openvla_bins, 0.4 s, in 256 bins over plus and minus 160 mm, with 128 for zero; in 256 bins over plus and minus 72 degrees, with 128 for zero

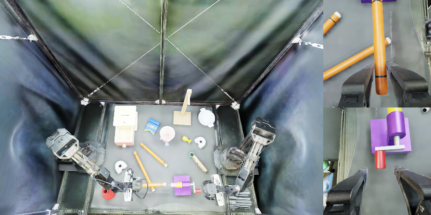R 237 473 989, -65 37 66, -3 -89 46, 39. L -123 458 1022, 61 33 72, 4 89 -45, 19. Camera 1225, 3 -45 -89

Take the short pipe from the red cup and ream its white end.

128 128 128 128 128 128 167 131 128 128 128 128 128 0
